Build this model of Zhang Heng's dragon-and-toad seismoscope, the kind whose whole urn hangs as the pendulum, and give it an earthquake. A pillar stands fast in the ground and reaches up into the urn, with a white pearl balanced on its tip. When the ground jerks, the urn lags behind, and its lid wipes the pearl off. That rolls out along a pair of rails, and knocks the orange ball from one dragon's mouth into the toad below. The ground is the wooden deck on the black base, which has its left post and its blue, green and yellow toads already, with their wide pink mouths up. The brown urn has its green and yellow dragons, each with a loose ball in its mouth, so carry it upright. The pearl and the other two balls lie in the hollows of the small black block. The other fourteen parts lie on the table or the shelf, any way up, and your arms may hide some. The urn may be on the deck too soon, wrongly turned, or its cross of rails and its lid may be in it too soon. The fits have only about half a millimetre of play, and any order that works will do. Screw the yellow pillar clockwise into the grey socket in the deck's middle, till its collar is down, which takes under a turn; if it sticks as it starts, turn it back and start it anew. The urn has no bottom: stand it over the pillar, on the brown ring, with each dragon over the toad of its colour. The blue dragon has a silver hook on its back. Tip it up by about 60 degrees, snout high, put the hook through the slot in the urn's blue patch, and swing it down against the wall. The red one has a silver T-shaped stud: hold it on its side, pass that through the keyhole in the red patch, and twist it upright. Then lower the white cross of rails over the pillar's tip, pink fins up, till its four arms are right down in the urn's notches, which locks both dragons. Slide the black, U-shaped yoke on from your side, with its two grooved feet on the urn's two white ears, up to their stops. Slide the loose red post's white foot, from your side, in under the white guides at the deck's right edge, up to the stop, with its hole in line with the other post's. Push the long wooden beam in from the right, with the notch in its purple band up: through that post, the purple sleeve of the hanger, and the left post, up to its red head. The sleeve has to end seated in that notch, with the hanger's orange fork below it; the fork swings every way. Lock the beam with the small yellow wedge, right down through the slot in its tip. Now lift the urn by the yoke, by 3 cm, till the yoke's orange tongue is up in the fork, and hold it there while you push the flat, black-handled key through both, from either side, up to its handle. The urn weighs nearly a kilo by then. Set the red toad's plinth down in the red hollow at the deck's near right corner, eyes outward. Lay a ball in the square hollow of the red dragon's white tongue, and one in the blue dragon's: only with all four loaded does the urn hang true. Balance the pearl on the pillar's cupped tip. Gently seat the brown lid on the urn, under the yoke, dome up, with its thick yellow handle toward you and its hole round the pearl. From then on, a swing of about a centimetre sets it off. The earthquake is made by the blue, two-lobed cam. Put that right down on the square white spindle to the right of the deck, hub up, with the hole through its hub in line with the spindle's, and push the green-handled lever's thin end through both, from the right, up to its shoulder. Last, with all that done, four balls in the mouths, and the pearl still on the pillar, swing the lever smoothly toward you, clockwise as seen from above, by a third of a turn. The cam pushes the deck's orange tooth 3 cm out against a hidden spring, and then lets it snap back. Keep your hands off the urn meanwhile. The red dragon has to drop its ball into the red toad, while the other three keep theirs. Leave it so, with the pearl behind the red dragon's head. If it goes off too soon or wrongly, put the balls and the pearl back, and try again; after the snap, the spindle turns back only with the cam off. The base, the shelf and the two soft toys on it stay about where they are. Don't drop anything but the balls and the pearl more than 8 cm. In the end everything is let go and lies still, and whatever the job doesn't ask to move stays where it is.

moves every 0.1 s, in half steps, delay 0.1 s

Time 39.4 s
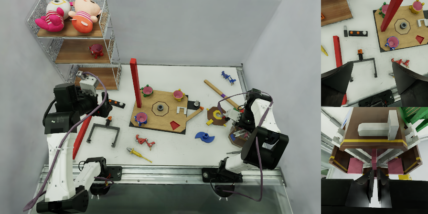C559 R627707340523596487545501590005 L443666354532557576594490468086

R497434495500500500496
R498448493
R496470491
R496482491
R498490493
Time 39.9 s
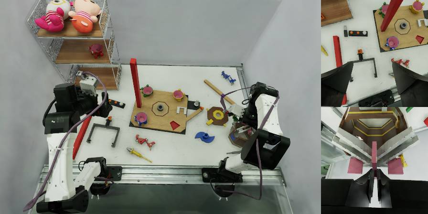C559 R627699341524596488545501590005 L443666354532557576594490468086

R497492495
R499492498
R499492498
R500494500
R500494500
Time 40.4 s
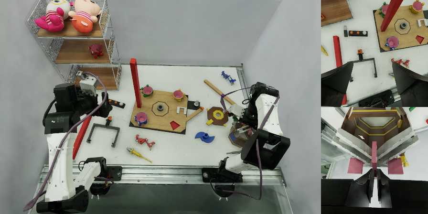C559 R627699340523596487545502589005 L443666354532557576594490468086

R500496500
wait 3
R493490496502502501496
R486484492501504502496
R465460490505514504496
R447442487510524503496
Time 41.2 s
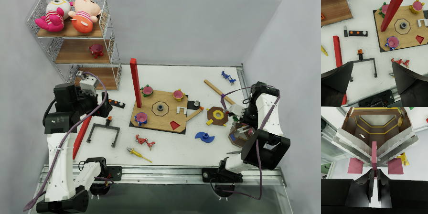C559 R626696339523596486546502589005 L443666354532557576594490468086

R412446490517540507496
R381462487522552510496
R351502475518566518496
R337532467515576521496
R331552450509586521496
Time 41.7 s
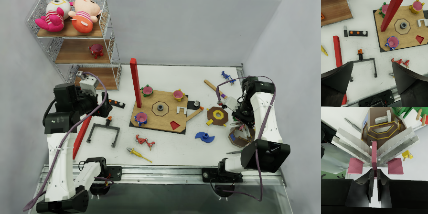C559 R607689339518598495564492576005 L443666354532557576594490468086

R329566435500590523496
R332566432496596520496
R335564437495598517496
R333570451492598514496
R332576461489598511496
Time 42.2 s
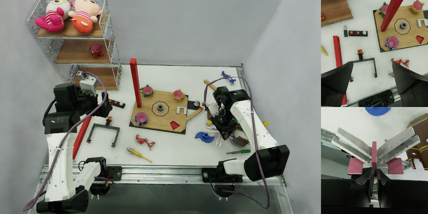C559 R578699326505599488591500541005 L443666354532557576594490468086

R333588465486596506496
R335600468481592503496
R357610468480578498496
R378612470482566499496
R415606476488548499496
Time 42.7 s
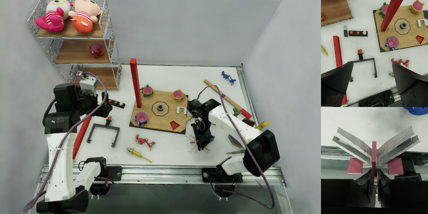C559 R552716319499597477600501501005 L443666354532557576594490468086

R445596482492532500496
R468578489496520501496
R479564492498512501496
R486550492498508501496
R488540490496506501496
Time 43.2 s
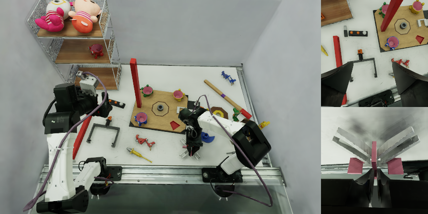C559 R547729317498597476599499488005 L443666354532557576594490468086

R493532488494504500496
R496526484494502500496
R497520482494502500496
R499516481494502500495
R499514483492502500496
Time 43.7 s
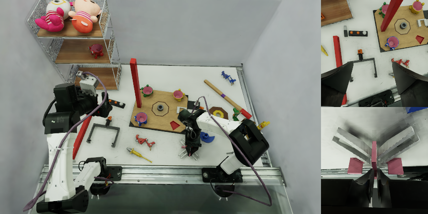C559 R546731318497597476599500488005 L443666354532557576594490468086

R499514481492502500496
R499514481492502500496
R499512483494502498496
R497508489
R497502497
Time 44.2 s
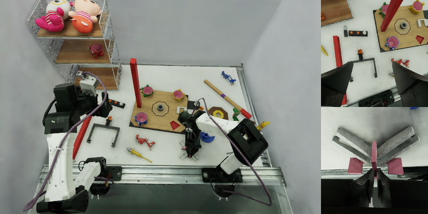C559 R546733316497596474599499487005 L443666354532557576594490468086

hold
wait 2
L506508500498506506500
R501500498 L511516497497510510500
R501500498500500500514 L531542494492530521460
R501500498500500500513 L546568490485546531460
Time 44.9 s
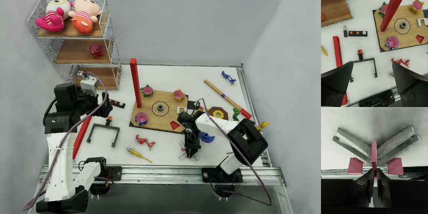C559 R546733316497596474599500487005 L445666354533558574593492464075

R502498499498498499511 L567602477477566543471
R502498499 L574624465473580553500
R504490499 L575638448472590561500
R508484500499498498500 L568636436476594562500
R509466505 L555630422480600563500
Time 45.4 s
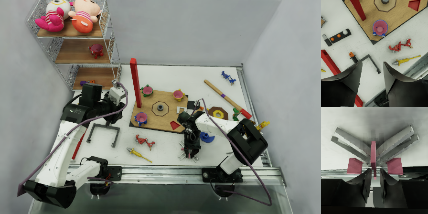C559 R546733315497596473599499486017 L462685348547577543563505422046

R507448510498496499500 L546616411486604563500
R503426534507494510500 L533612405488608563500
R499412554517490521500 L522614400490612564500
R506400581534488534500 L507608402491608560500
R510394596548484545500 L497602406494604557500
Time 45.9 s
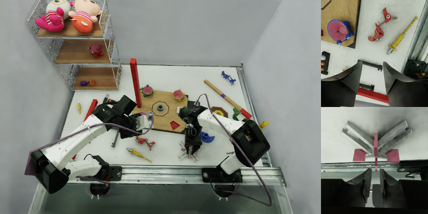C559 R546723321492597478599505488017 L475705331536593507495509401046

R525388605562480546500 L489592422495584546500
R534384607570478545500 L484586437497566539500
R547378600577474536500 L476568460498540529500
R553374598584474528500 L477552479499522518500
R559368592591474517500 L480532490501510513500
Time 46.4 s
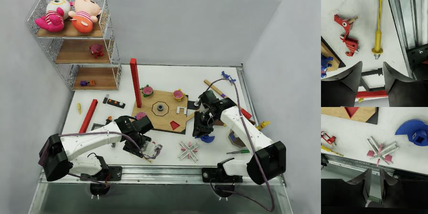C559 R554704339469594513595531500017 L476718320517598493456501410046

R565362585595474510500 L483520493499506510500
R571356572598476499500 L483514493499506510500
R576350563600478491500 L480512490499504510500
R572354547595482481500 L480512490499504510500
R569358536589486477500 L478512490499504510500
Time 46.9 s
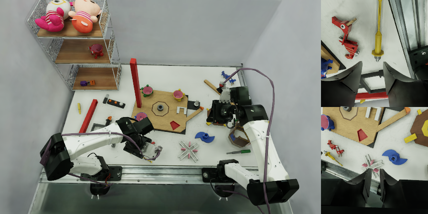C559 R569682348466576555594527521017 L476720320517598494455502411046

R550382529571490478500 L480510490499504510500
R539404523557492481500 L484506491498504508500
R521432522539492486500 L491502495
R512448522530492490500 L493500496
R506456523524494494500 L493500496
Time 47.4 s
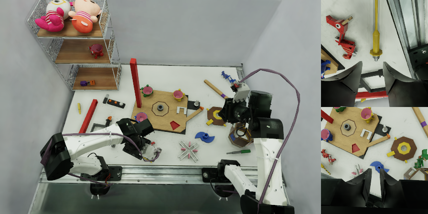C559 R575670348470563571595513528017 L474721320514599494453501412046

R504456522522496496500 L495500496
R504458522522496496500 L497500497
R504458522522498496500
R505462520519498497500
R502474515515498498500
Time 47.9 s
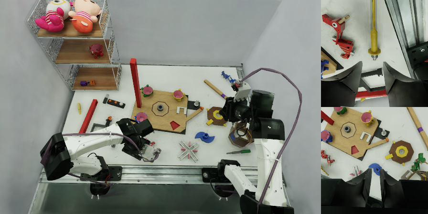C559 R576667350470559575595509531017 L474721319513599493453500412046

R502486509509500498500
R499494502
hold
R501504498
R501504498
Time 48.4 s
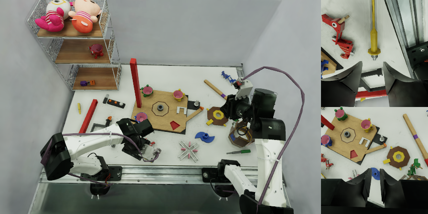C559 R576665352470556577595507531017 L474721319513599493453499412046

R501504498
R501504498
R501504498
R502504499
R502504499
R502504499
R501504498 L504504501501498498500
R501504498 L508508502
L512526501501498496500
R499504498 L515540500
R499504498 L516556496
R499504498 L518560495
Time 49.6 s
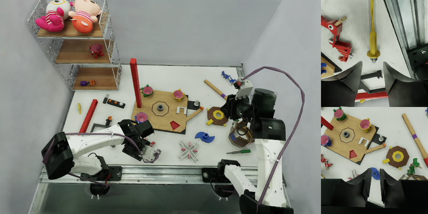C559 R576665352471557577595507530017 L473726318511599492453498412046

R498504499 L518554497502496494500
R498504499 L516546500504494495500
R499504498 L516530502504494495500
L514520502504496495500
L512510503504496495500
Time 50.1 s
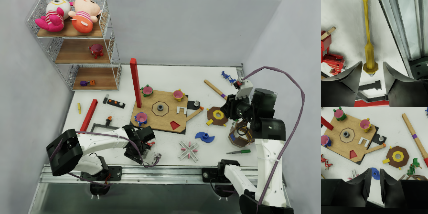C559 R576665352471557577595507530017 L474734317511599491453497412046

R498504499 L509506505
L505504504
L503504503
L504504501
hold
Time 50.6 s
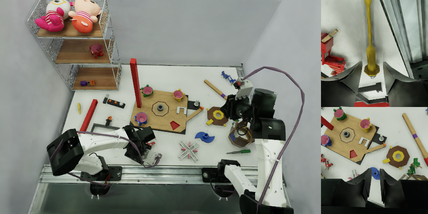C559 R576665352471557577595507530017 L475734317512599492453498412046

hold
hold
hold
hold
L498500501499500502460
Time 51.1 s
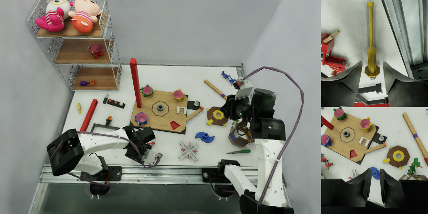C559 R576665352471557577595507530017 L475735317513599493455499411046

L498500501499500502460
L498500499499500502468
L498498499500500500486
L500498500500500500486
L500498500500500500486
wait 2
L498496499
L496494499499500502490
L494482498
L491468495496500505490
L491444495
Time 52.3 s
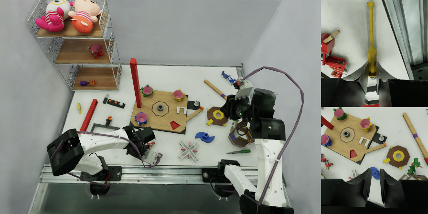C559 R576665352471557577595507530017 L474734317512599492455498411015

L498422499499500502490
L507422504502500494490
L509432505504500493490
L501456502
L498472499
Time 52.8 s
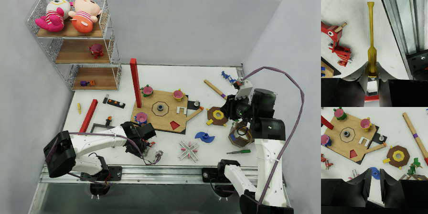C559 R576665352471557577595507530017 L475725318512599492455499411015

L500480500
L503480503
L505480504
L507480504
L507482504
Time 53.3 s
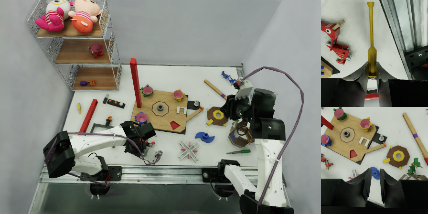C559 R576665352471557577595507530017 L475724317511599492455498411015

L505488504
L502496501
hold
hold
hold
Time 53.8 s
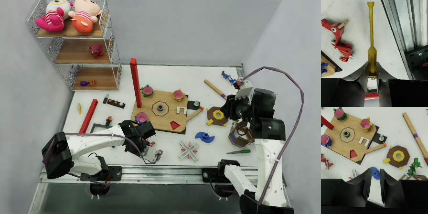C559 R576665352471557577595507530017 L475722318513599493455499411015

R491500502501490498500 L512500508500496492490
R482500503501480496500 L525498513502492484490
R456500510507452491528 L552486536506482462490
R432498518510426486528 L578476553511474441490
R403498527519400485521 L595452577516466419490
R386492530527384487500 L602438589520464408490
R372482526537376494500 L592420593523466405490
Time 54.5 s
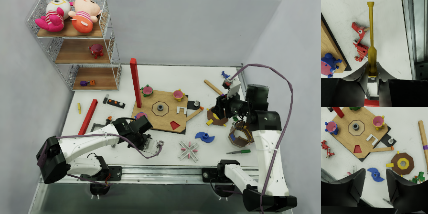C559 R565670355448560560577502564045 L484716327541591506472519406015

R367472523548372501500 L585406597525470405490
R359462512556372514500 L573386595530476407490
R357458505562374524500 L563370593536480408490
R353458498564378537500 L545354583542486410490
R352454494567382548500 L531342575545488413490
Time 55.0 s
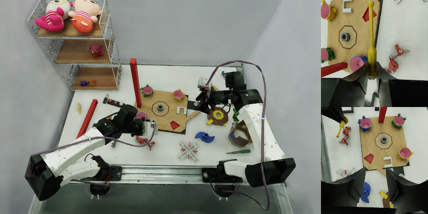C559 R541671360415550519514486598045 L492698344575558532507541409015

R354448488568390561500 L514344562547492422490
R356444486565398570500 L503350549548496433490
R371444485556418568500 L500384531539500449490
R386446484547436563500 L498414520531502463490
R415454478532458549500 L504448509522504475490
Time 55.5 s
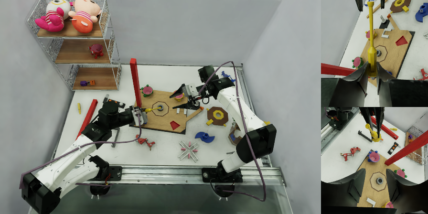C559 R515671359406524477468456584045 L491676353585521548531554421015

R434458475521474537500 L507470506515504483490
R460474474508484523500 L507482504511504489490
R476474475502490515500 L507486506509504490490
R489458480504492514500 L507486506509504490490
R497462482503492511500 L507486506509504490490
